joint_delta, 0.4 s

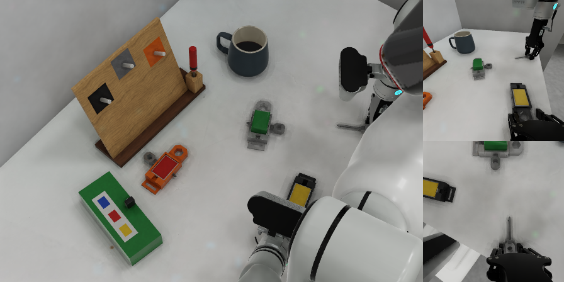R joints 34 77 9 112 36 -56 -124, 143 -237 15, 0 0 -100, 54 -84 0, 32. L joints 11 -98 -37 -95 -68 27 249, 141 33 26, 22 -68 -70, -95 -31 0, 45. Camera -31 463 1079, 33 -37 -87, -75 -66 0

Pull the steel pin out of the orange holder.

R517467512555521478511501 L517533450433535566368511
